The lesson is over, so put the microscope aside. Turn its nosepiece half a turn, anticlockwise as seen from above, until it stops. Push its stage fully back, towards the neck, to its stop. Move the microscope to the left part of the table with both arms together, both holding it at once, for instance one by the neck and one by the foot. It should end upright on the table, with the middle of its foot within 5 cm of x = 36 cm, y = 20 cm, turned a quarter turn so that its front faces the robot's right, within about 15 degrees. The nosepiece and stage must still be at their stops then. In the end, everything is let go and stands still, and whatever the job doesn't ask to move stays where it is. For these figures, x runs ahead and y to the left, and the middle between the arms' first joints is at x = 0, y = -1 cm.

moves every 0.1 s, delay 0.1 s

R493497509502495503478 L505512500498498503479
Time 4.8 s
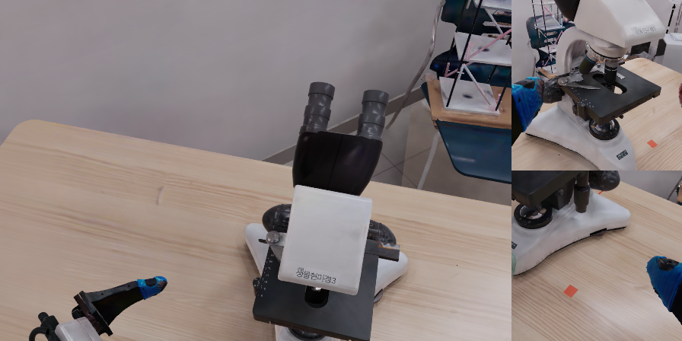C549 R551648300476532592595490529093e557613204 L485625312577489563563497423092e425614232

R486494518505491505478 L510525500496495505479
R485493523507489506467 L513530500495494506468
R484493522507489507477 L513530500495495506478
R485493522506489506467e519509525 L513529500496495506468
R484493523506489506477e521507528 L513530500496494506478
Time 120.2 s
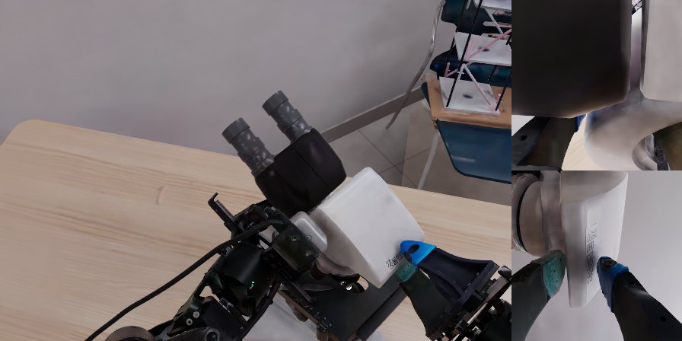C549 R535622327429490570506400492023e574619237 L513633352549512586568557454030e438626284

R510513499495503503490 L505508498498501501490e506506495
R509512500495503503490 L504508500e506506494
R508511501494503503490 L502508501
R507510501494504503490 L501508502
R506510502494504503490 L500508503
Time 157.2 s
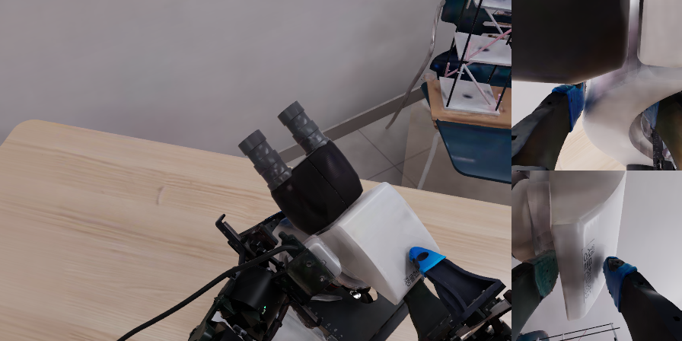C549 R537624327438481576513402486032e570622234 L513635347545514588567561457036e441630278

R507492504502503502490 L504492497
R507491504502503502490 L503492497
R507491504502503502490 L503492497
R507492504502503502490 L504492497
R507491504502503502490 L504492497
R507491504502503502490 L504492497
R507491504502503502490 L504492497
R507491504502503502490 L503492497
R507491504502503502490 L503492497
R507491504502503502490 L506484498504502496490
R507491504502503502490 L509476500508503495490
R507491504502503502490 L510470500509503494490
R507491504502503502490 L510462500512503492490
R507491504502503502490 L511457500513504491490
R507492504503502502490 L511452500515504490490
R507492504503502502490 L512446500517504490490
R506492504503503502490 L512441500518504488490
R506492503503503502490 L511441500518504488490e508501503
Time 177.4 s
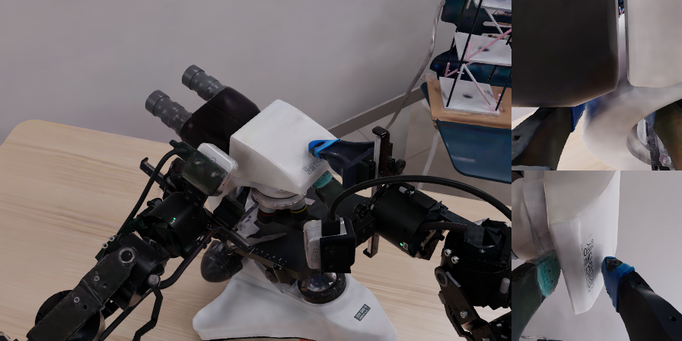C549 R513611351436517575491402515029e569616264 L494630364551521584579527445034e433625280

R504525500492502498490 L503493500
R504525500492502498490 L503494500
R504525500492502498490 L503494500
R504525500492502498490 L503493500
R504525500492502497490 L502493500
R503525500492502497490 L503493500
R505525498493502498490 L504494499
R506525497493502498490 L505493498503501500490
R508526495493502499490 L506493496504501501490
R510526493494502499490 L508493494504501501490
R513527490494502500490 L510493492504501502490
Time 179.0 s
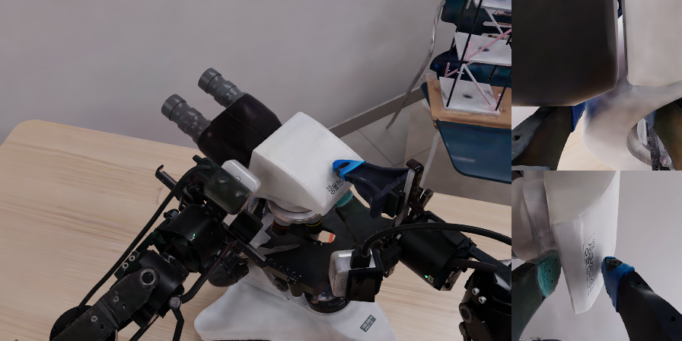C549 R520613345435505576500400507029e573617255 L500630359549519585576538448034e434627279

R514530485494501502490 L513495489505501503490
R513529486494501501490 L512495490505501502490
R508527490492500501490 L509495493503501501490
R507527491492500501490 L508495494503501500490
R507527491492500501490 L507496494503501500490
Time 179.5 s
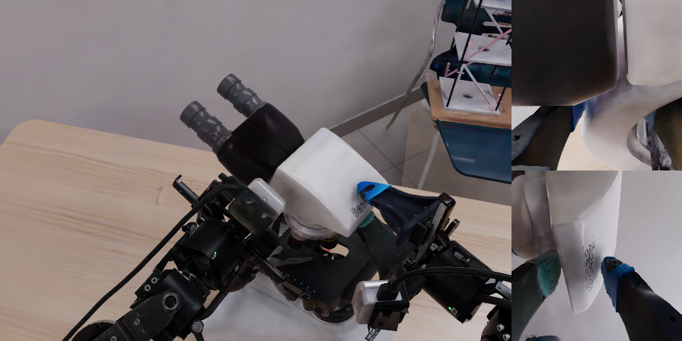C549 R525616340436499577503400501029e575617248 L504630356548517586574545449034e436628279

R507527491492501502490 L508496493503501500490
R504525493491500501490 L506496495
R504525493491500501490 L506495496502501500490
R505526492492500501490 L506495495
R505526492492500501490 L506496495502501500490
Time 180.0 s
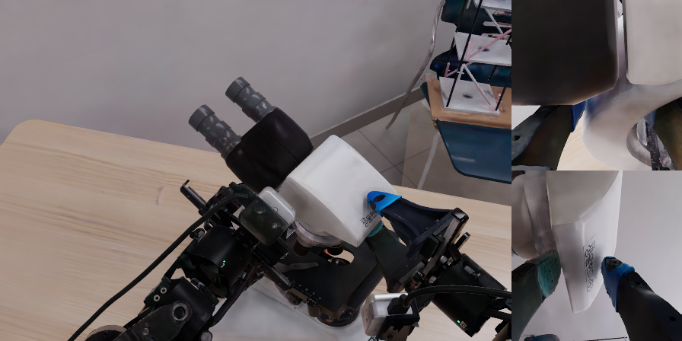C549 R528617338436495577506400499029e575617246 L506630354548516586572548451034e437628279

R503525493491500501490 L505496496
R502524494491500501490 L505495496
R501524495490499501490 L504495497
R500523496490499500490 L503495498
R500523496490499500490 L503495498
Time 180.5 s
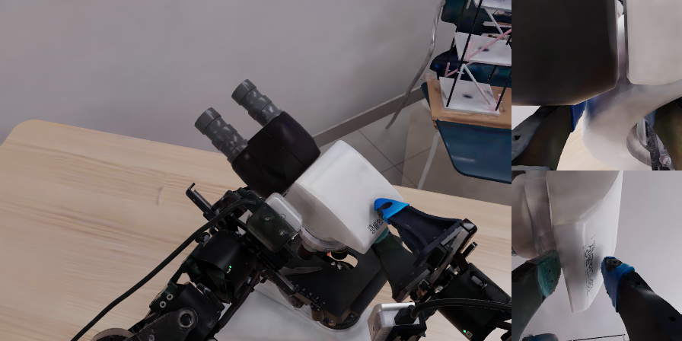C549 R529618337437494577507400497029e575617245 L507630353548516586571550451034e437628279

R500523496490500500490 L502495498
R500523496490500500490 L502495498
R499523496490499500490 L502495499
R499522496490499500490 L502495499
R500523496490500500490 L502494499
R500523496490500500490 L502495499
R499523496490499500490 L502495498
R499523496490499500490 L502495498
R500523496490500500490 L502495499
R500523496490500500490 L502495499
R500500500500500500490 L500500500500500500490
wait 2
R497500503498500502490
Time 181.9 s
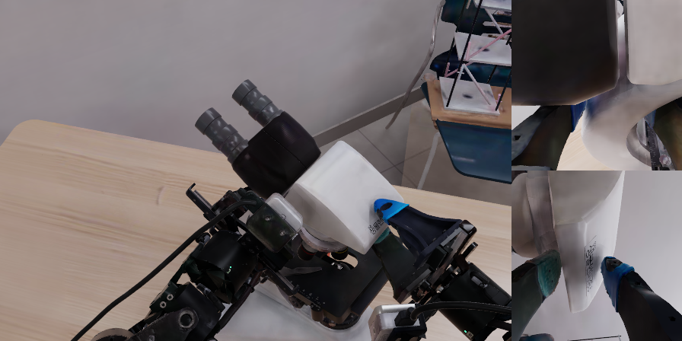C549 R529618337436494577505400496029e575617245 L507630353548516586571550451034e437628279

R494498507498500502490
R491497509497500503490
R491496510497501504490 L502500498
R491496510497501505490 L505501496
R491496511497501505490 L507501494500503500490
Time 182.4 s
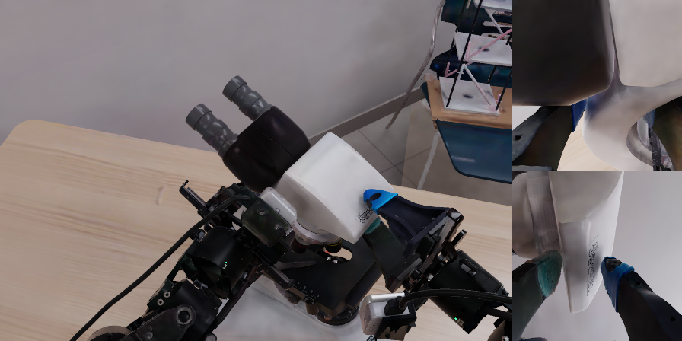C549 R526616340435495576502400495028e574618248 L504630356544515588574549454033e437628279

R491496511497502505490 L510502492500505501490
R494497508497502505490 L513502490499506501490
R498499504497502505490 L515502488499507501490
R500499502497502505490 L516502487500508502490
R496497506497502505490 L516502487500508502490
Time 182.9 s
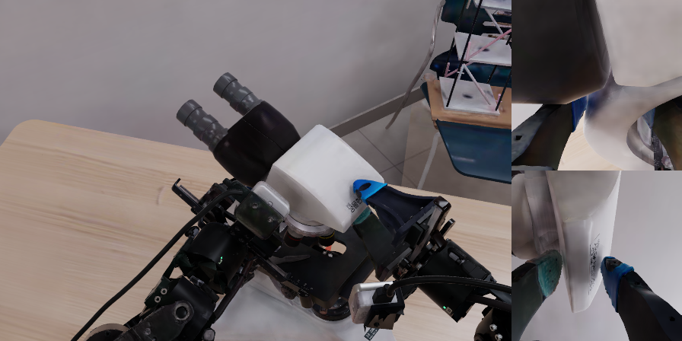C549 R524615342435495576502400495028e573619250 L502630357542515590576548456033e437628279

R496497506497502505490 L516502487500508502490
R497498505497502505490 L517502486500508502490
R498498504497502505490 L517503486500508502490
R498498504497502505490 L518502486500508502490
R498498504497502505490 L518502486500508502490
R497498505497502505490 L517502486500508501490
R497498505496502505490 L517502487499508501490
R495497507495502504490 L516502488498509500490
R494496508495502503490 L515502489498509499490
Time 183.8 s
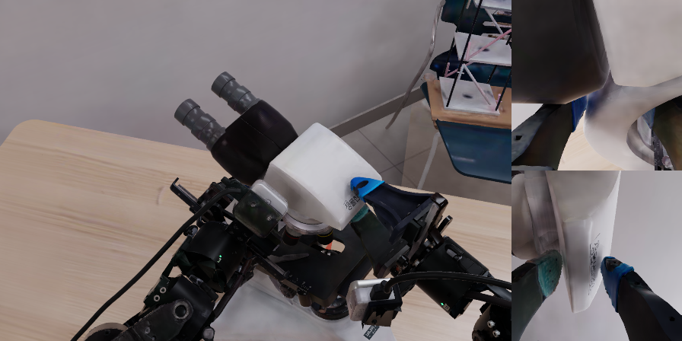C549 R523614342435496576501400496028e573619251 L501630357541515590577547457033e436628279

R493496509494502502490 L515502489497509499490
R493496510494502502490 L515502490497509498490
R492496511494502501490 L515502490496509498490
R492496511494502500490 L515501490495509497490
R492496511494502500490 L515501490495509497490
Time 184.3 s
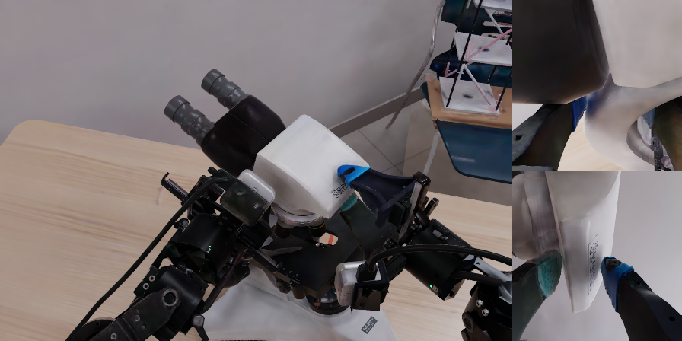C549 R519613345434504575497400502028e572618255 L498630360541517590579542456033e436627279

R493496511494502500490 L517502489495510496490
R496497508496502501490 L519501487496510497490
R497497507497502501490 L520501487497510497490
R497497508496502500490 L520501487496510497490
R496497508496502500490 L520501487496511496490
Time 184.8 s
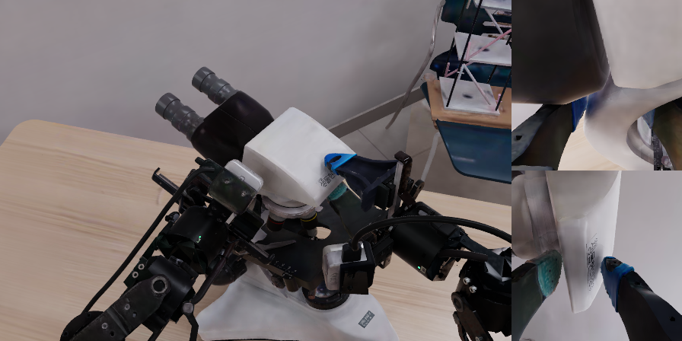C549 R516612348434510575493401507029e571617259 L496630362541519589581538455033e435627279

R497497508497502501490 L520501487496511496490
R497497508497502501490 L521501487496511496490
R498498508498502501490 L521501486496510496490
R499498507498503501490 L522501486496510497490
R500498506498503501490 L523501485497511497490
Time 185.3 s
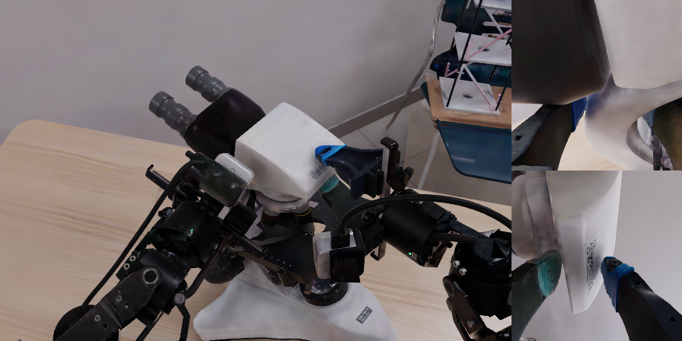C549 R514611349435514574490401510029e570616262 L495630363541520589582535454033e435627279

R501499505499503502490 L524501484497511497490
R502499504499503502490 L525501484497511498490
R502499504499502502490 L525500483498511498490
R502499504499502502490 L525501483497511498490
R502499504499503502490 L525501483497511498490
R502499504499503502490 L525501483497511498490
R502499504499502502490 L525501483497511498490
R502499504499502502490 L525501483497511498490
R502499504499503502490 L525501483497511498490
R502499504499503502490 L525501483497511498490
R502499504499503502490 L525502483497511498490
R502499504499503502490 L525502483497511498490
R500500500500500500490 L500500500500500500490
hold
R504501497 L502500499
R507502494 L502500499
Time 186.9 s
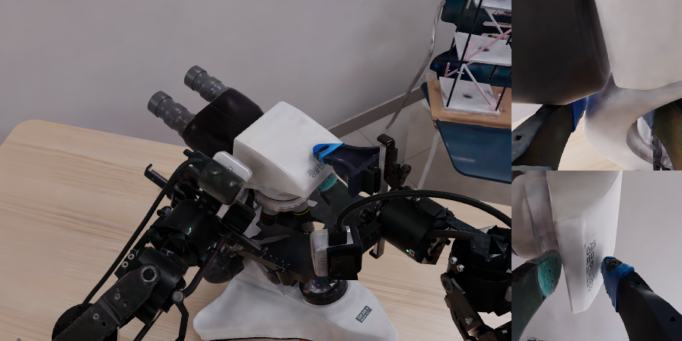C549 R514611350435515574489401510029e571616262 L494630363541520589582535454033e435627279

R510503491 L502500499
R511504490
R511504489 L498501502
R511504489 L496500503
R511504490 L494500505500497500490
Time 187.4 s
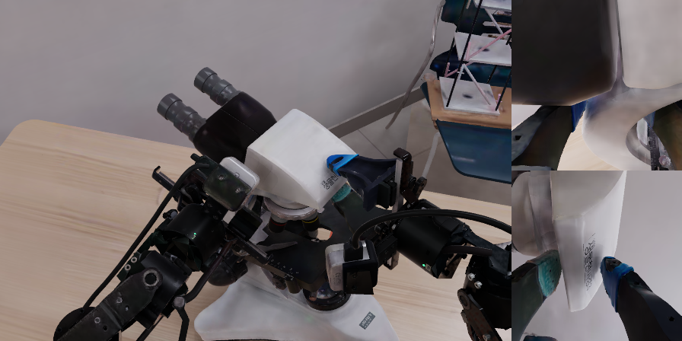C549 R519613346435514575488401509028e573615258 L498630361546520587579535450034e435627279

R511504489 L492500507500496500490
R511504489 L490500508499495499490
R511504488 L488500510499494499490
R511504488 L485499512499493499490
R511504487 L483499513499492499490
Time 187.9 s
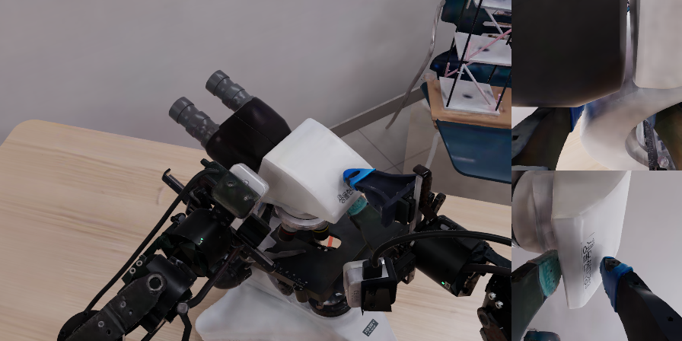C549 R521613344435514575487401507027e575615254 L500630359549520585577535447035e435627279

R513504485497500504490e507496482 L484499512499492499490
R513504486496500504474e507496484 L484499512499492499490
R514505488495501503477e507495485 L487498510500494499490
R511506490494501502480 L488498508500495499490
R514508487491503506481e507496484 L491498506500496499490
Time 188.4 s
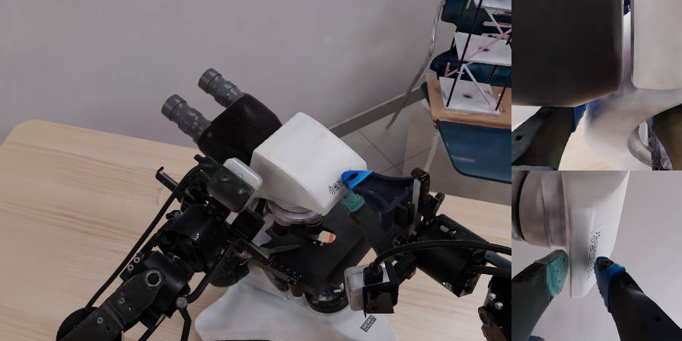C549 R522613342434512574487401505017e576615254 L499630361547520586579535449033e435627279

R509507492494502503483 L490499507500495499490
R504506497496501502486 L487498509500494499490
R504506497496501502486 L487498509500494499490
R504506498496501502486 L487498509500494499490
R504506498496501502490 L487498509500494499490
R504506498496501502490 L487498509500494499490
R504506498496501502490 L487498509500494499490
R504506497496501502490 L487498509500494499490
R504505498497501501490 L487498509500494499490
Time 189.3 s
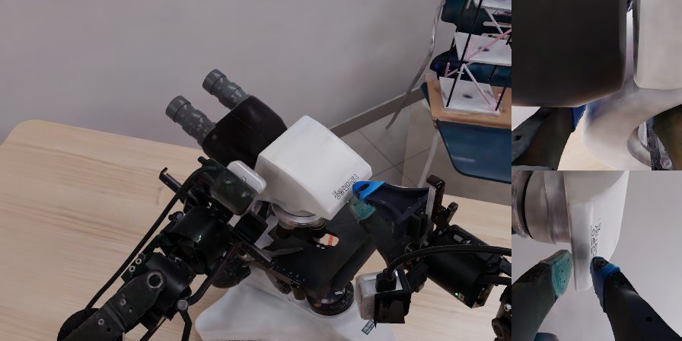C549 R524613340435513575489401507013e577614251 L499630360548520586578535448033e435627279

R503505498497500501490 L487498509500494499490
R503505498497500501490 L486498509500494499490
R504507499497501501490 L485497509500494499490
R504509499497501501490 L484497508500494499490
R503511499497501501490 L483497508500494499490
R503512499496501501490 L481496509500493499490
R503514499496501501490 L480496508500493499490
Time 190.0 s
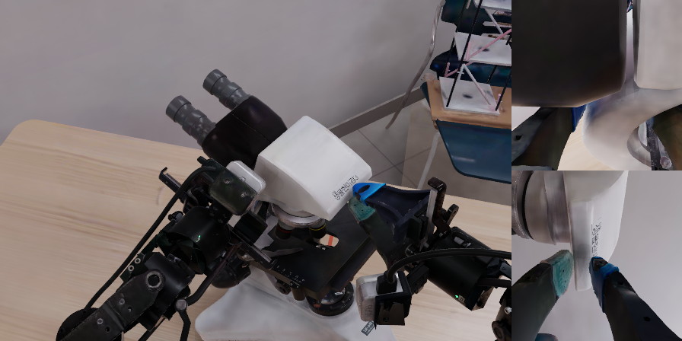C549 R524614340434512574490401506011e577614251 L499630360548520585578535448033e435627279

R503516500496501500489 L480496508500493499490
R504516501495502500490 L481496509500493499490
R505516501494502500491 L482496509500493500490
R505516501494502499491 L483497509500493500490
R505517500493502499500 L485497508501494500490
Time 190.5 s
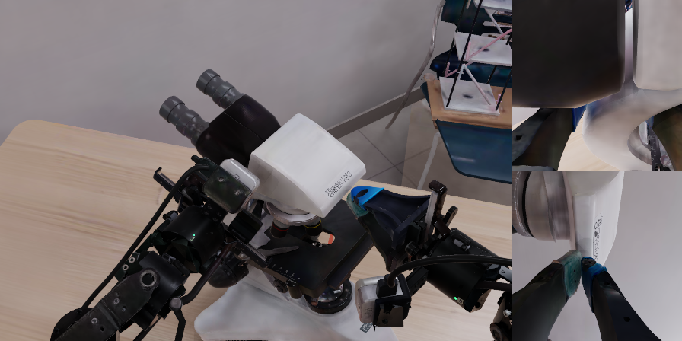C549 R524599341433491574499401487000e577614251 L498630360547521586579534449033e434627279

R503564498477502492500 L486496507501495499490
R502570498475502492500 L486496507501494499490
R503568498475502492500 L485497507500494500490
R503568498475502492500 L485497508500494499490
R503568498476502492500 L485496508501494499490
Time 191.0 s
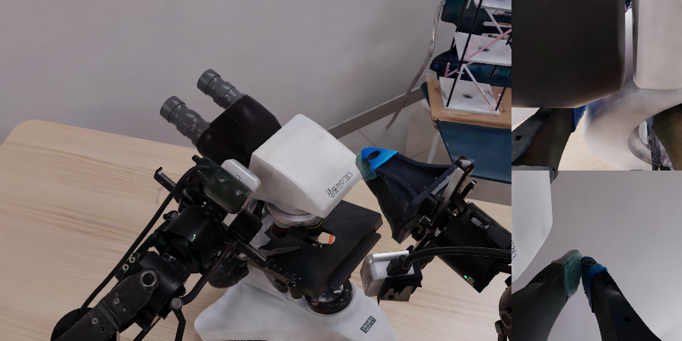C549 R524598341434491574499401487000e577614252 L498630360548521585578535448033e434627279

R503568498476501492500 L485496508501494499490
R503567498476501492500 L484497508500494499490
R503567498476502492500 L484497508500494499490
R503567498476502492500 L484497508500494499490
R500500500500500500500 L500500500500500500490
hold
R499530503488501496500 L498500502
R498565509476501492500 L493499505499496498490
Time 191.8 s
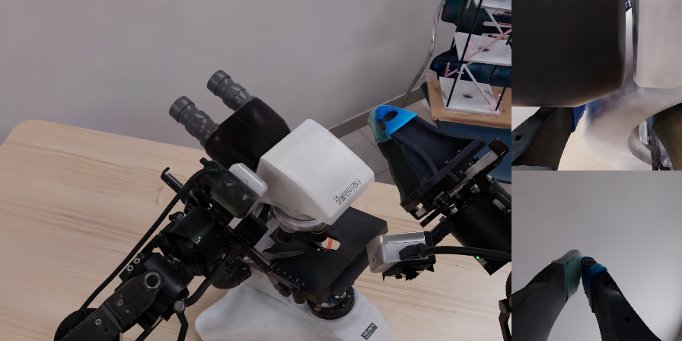C549 R524581338435470569507406466000e576614254 L502631358552521583575536444034e435627279

R499567510475501492500 L493499511499494498466
R500566510475502492500 L491499512499494498465
R499566510476502492500 L490499512499493498465
R500566510476502492500 L490499512499493498490
R500566510476501492500 L489499512499494498490
